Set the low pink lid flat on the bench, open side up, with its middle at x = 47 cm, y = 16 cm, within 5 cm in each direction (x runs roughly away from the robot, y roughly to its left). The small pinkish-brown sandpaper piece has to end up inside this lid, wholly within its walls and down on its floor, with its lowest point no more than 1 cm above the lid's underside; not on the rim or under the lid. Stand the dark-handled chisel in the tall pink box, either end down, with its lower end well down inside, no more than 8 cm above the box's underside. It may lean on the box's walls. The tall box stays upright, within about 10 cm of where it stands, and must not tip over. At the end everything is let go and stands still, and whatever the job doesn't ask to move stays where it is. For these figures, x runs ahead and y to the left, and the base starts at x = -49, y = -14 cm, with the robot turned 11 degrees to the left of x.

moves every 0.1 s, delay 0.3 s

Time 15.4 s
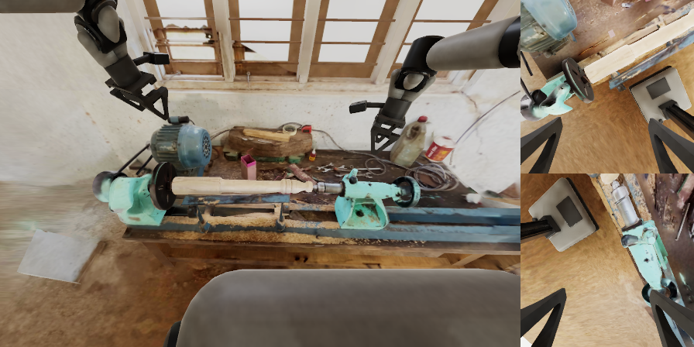C546 R586592367490598485551518584089e580506293 L431566370512597520586500450089e440497280

B519495499
B519495499
B519495499
B518495499
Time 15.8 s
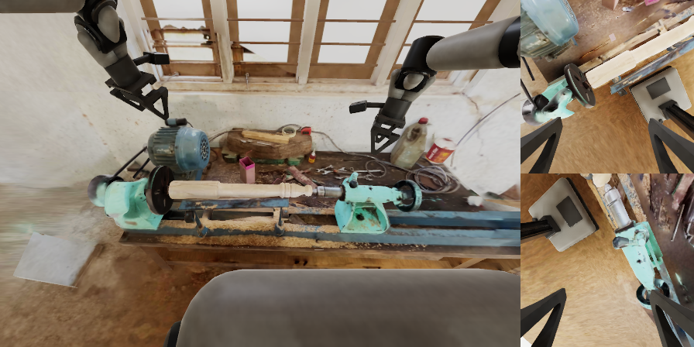C546 R587594367490598485551518584089e581508294 L432568371512597520586500450089e441499281

B518495499
B518495500
B519495500
B519494499
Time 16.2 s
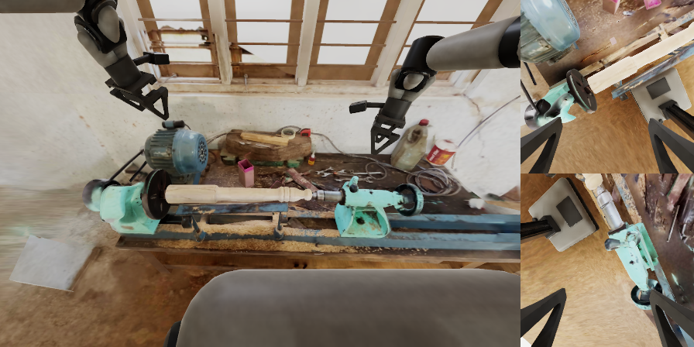C546 R589595368491598485550518585089e584510295 L433570368512597521587500452089e444501278

B519494499
B519494499
B519495499
B519495499
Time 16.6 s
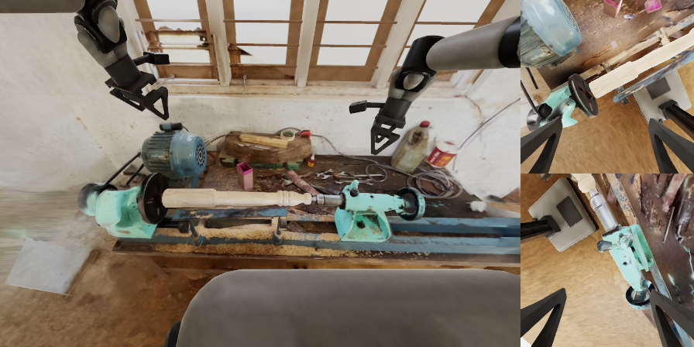C547 R584592366490598485552518584089e577507293 L428567370512597520586500449089e437498280

B519495499
B519495499
B518495499
B518495499
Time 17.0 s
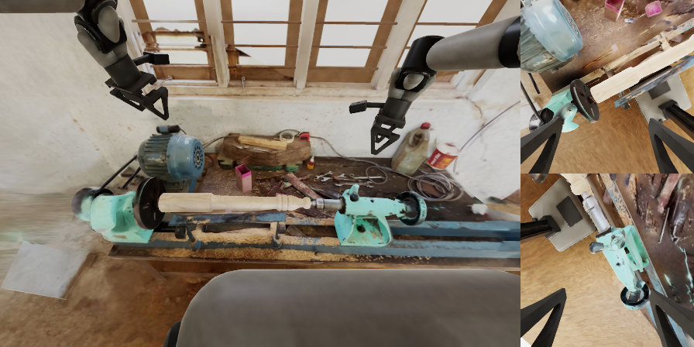C545 R588593367490598485552518584089e581508294 L432568372512597520586500449089e440499281

B518495499
B519495499
B519495499
B519495499
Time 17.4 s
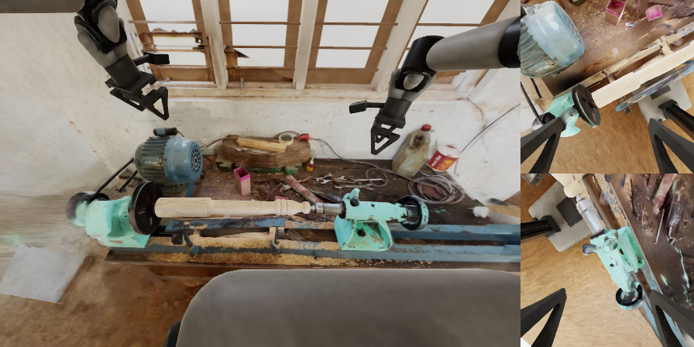C545 R585592369490598485551518584089e579507296 L430567373512597520586500450089e439498283

B519495499
B519495499
B519495499
B519495499
